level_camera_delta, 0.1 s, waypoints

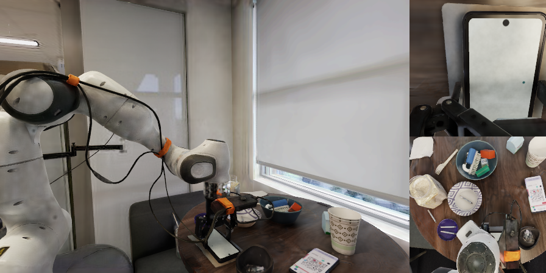R 36 401 638, 0 100 0, -88 0 -47, 88. Camera 411, 0 7 100, 100 2 0

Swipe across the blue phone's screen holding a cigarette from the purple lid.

R500482501499501501500
